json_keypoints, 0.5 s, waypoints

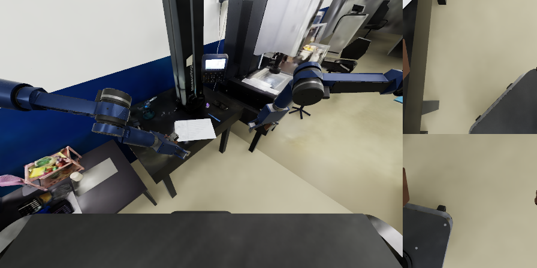R 481 -278 286, 25 5 -97, 21 -98 0, 75. L 380 82 275, 42 -41 -81, -70 -72 0, 75. Base. Camera 22 -2 776, 66 0 -75, 0 -100 0
{"right": {"points": [451.8, -284.7, 402.0, 471.3, -231.9, 285.9, 491.6, -324.7, 285.9]}, "left": {"points": [329.9, 131.8, 372.4, 346.9, 48.3, 275.3, 413.6, 116.5, 275.3]}, "base": [0.0, 0.0, 0.000]}

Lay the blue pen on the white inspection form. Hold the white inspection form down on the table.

{"right": {"points": [451.4, -284.4, 401.8, 470.3, -231.4, 285.6, 491.6, -324.0, 285.7]}, "left": {"points": [329.9, 131.9, 372.6, 347.3, 48.4, 275.6, 413.9, 116.7, 275.6]}, "base": [21.4, -12.2, 0.036]}
